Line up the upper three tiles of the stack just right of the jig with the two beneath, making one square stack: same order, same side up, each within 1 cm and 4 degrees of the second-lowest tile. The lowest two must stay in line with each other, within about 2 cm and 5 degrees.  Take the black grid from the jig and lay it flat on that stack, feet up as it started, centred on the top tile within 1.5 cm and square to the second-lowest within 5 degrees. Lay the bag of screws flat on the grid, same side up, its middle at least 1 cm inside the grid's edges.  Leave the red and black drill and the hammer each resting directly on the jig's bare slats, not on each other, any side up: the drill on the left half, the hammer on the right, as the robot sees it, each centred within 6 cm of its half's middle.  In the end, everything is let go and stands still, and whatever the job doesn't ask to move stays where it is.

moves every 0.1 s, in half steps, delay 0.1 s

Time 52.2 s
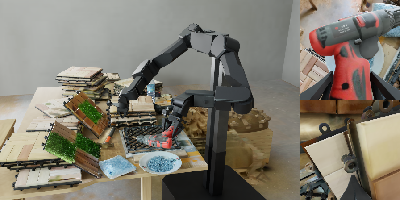C519 R455697718490595529517473595000e494619756 L519671603459583462431499573057e607619603

R499488460497498503500
R500488443491492508500
R502490431486488510500
R513494437488492504500
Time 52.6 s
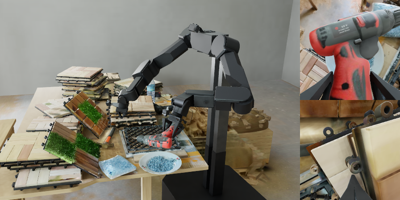C519 R453696716487595529519474595000e494618753 L519671603459583462431499573057e607619603

R517502444491492503500
R512504445491492503500
R511504449491494501500
R513504454491492501500
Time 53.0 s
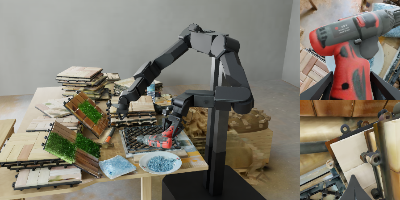C519 R453697711483595525518478596000e496620752 L519671603459583462431499573057e607619603

R517510457494490500500
R500500500500500500500
R500500500500500500500
R504500489
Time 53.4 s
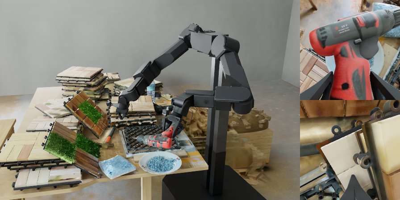C519 R454697714486595527522477595000e495620752 L519671603459583462431499573057e607619603

R504498489
R504498489
R505486485
R506474483496494499500
R503466467494490500500
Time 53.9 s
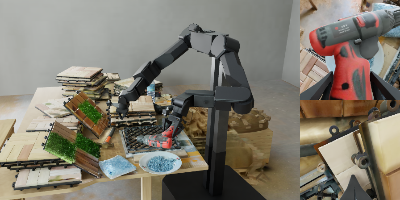C519 R454697715486595528523476594000e495620752 L519671603459583462431499573057e607619603

R501460452492486504500
R503462429488484504500
R503468417485484506500
R505476430488488504500
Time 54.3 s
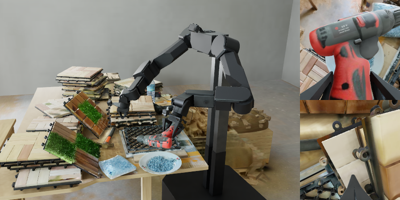C519 R455695712485595526518477596000e495619753 L519671603459583462431499573057e607619603

R507490441491492503500
R501504458492494504500
R505504468496496501500
R514512471
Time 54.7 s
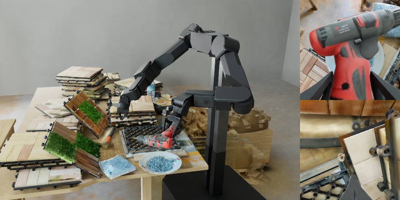C519 R455695706482596522515481597000e496619750 L519671603459583462431499573057e607619603

R511514474
R510512476
R510506476
R509504473
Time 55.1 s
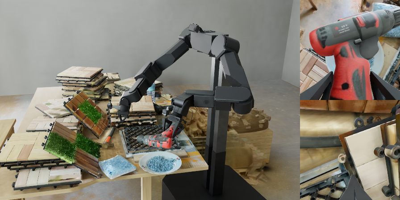C519 R455698706482596522515480597000e497621749 L519671603459583462431499573057e607619603

R509508473
R511512474
R513510475
R511502474
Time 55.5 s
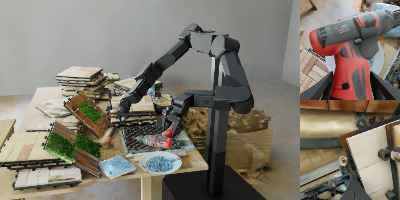C519 R455700706482596522514480597000e498622748 L519671603459583462431499573057e607619603

R511498474
R509496473
R509494473
R509494473
R509494473
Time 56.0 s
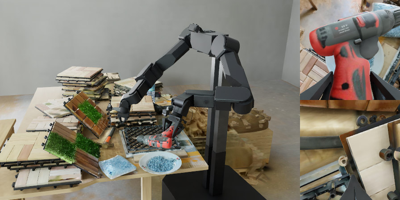C519 R455701706482596522515480597000e499622747 L519671603459583462431499573057e607619603

R508496477
R504496487
R499498496
hold
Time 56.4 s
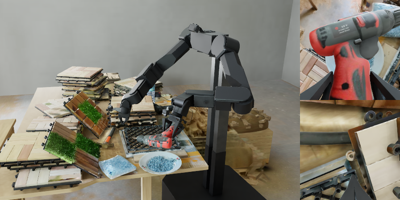C519 R456700703482596520513482597000e499622746 L519671603459583462431499573057e607619603

hold
R499498508
R501498517
R501498522
R501502530
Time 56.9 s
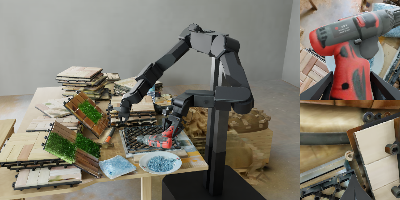C519 R456700704482596520514482597000e499622747 L519671603459583462431499573057e607619603

R502504530
R503504528500500500500
R502504537
R499506546
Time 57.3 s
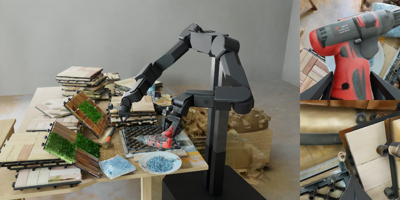C519 R457699706482597518513484598000e497623753 L519671603459583462431499573057e607619603

R496508549
R494510555506504502500
R495510559508506503500
R494512563508506501500
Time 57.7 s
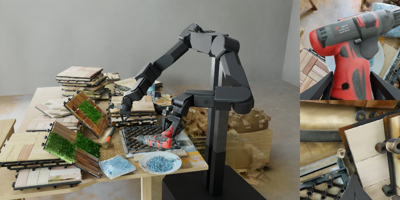C519 R458698708482597516512486598000e496624757 L519671603459583462431499573057e607619603

R494514563508504501500
R492514567508506501500
R494514570510506501500
R493516571510506501500
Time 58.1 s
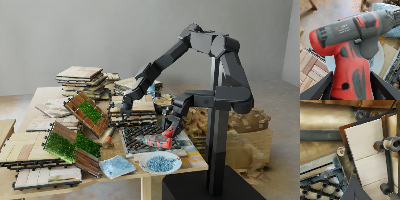C519 R458698710481597515511487598000e496624760 L519671603459583462431499573057e607619603

R493518565510506501500e502516537
R493520565508508501500e504518537
R497522566507510498500
R499522567509508499500
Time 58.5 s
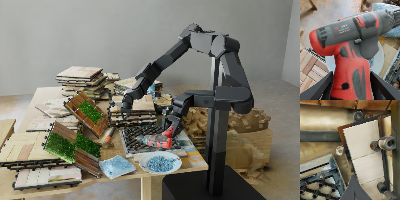C519 R458697712480597515511487599000e496625763 L519671603459583462431499573057e607619603

R498524569509508499500
R502524562509506497500
R506524553508504496500
R505524548507504498500
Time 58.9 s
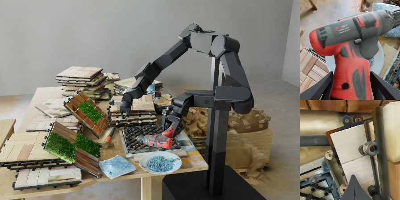C519 R457697717480597517513486598000e495625766 L519671603459583462431499573057e607619603

R506524544507504498500
R507524540508504496500
R508524539508504496500
R506524538507504498500
R506524538507504498500
R506524538508504496500
R506524538508504496500
R506524538507504498500
R506524538507504498500
R509524537508504496500
R509524537508504496500
R506524538507504498500
R506524538507504498500
R507524536508504496500
R500500500500500500500
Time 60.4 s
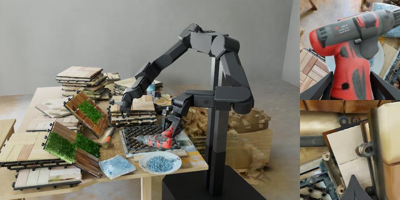C519 R457697718480597517513486598000e495625767 L519671603459583462431499573057e607619603

R500500500
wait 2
R503486492507502498500
R503468486516502497500
R490464473518496504500
R482464460513492511500
R482472458509494510500
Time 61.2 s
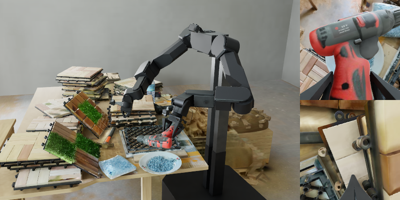C519 R459695717482595527513475596000e494622761 L519671603459583462431499573057e607619603

R484478461508492509500
R482480465507494511500
R480480464507494511500
R481488468503494509500
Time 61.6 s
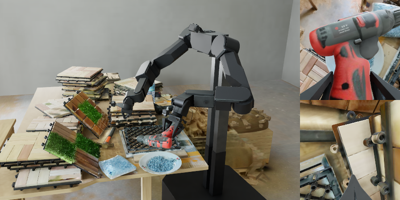C519 R459696713479592532511470595000e496620753 L519671603459583462431499573057e607619603

R480494472503494509500e514504471
R486506485
R503524491
R511522493
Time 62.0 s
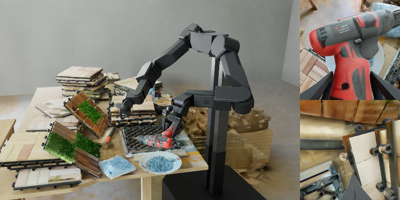C519 R455696710472590534510467594000e498621748 L519671603459583462431499573057e607619603

R508514490
R501508485
R508512484
R509510486
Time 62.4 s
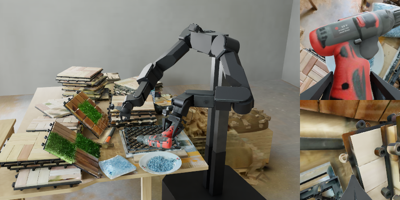C519 R456700711472590535510467594000e499623747 L519671603459583462431499573057e607619603

R506508487
R503508486
R505512485
R507508485
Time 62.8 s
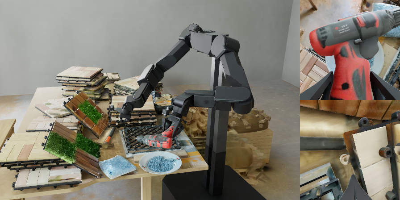C519 R455702711472590535510467594000e501625746 L519671603459583462431499573057e607619603

R507502485
R503498486
R503496486
R505496485
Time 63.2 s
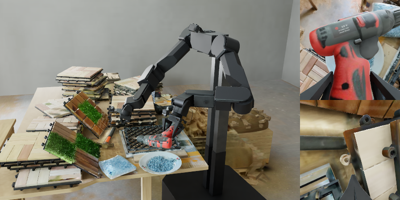C519 R456703711473590535510467594000e501625745 L519671603459583462431499573057e607619603

R506496483
R503496484
R501496490
R499496497
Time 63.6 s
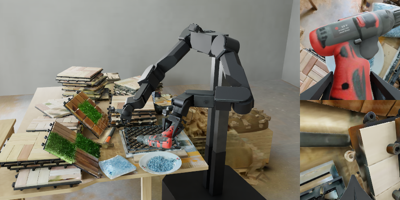C519 R457703709473590534509468594000e502625745 L519671603459583462431499573057e607619603

R496496501
R496496501
R496496501
R497498503
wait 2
R499500508
R499500516
R496498524
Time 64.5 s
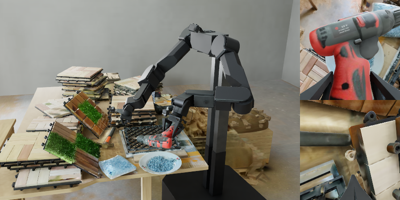C519 R457703709473590533510468594000e502625745 L519671603459583462431499573057e607619603

R496498524
R499500521
R498502531
R498504537
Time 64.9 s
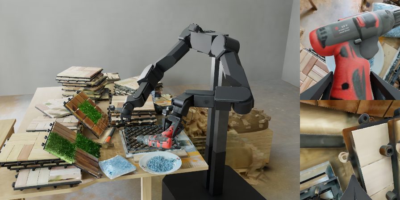C519 R457702711473591532509470595000e500625750 L519671603459583462431499573057e607619603

R497508546
R498510550
R497510554506504502500
R495512558506506502500
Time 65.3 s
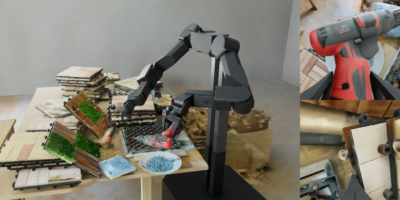C519 R457701712473592529507472596000e498626753 L519671603459583462431499573057e607619603

R497514560508506503500
R499516561508506503500
R498516563508506501500e503520541
R497518558508506501500
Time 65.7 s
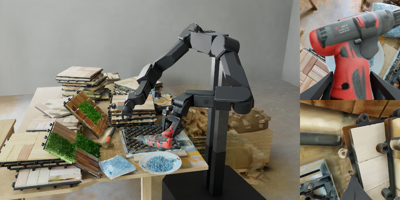C519 R457700715471591529507472596000e498626757 L519671603459583462431499573057e607619603

R500520557506508500500
R500518561507508498500
R499518561507508498500
R498520556506508500500
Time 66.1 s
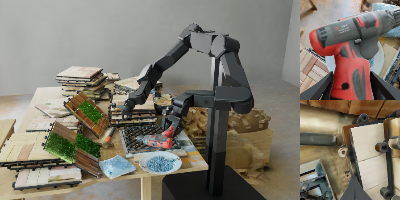C519 R458700717471591528506472596000e498628760 L519671603459583462431499573057e607619603

R497520552508508501500
R500522551509508499500
R498520550509508499500
R498520550509508499500
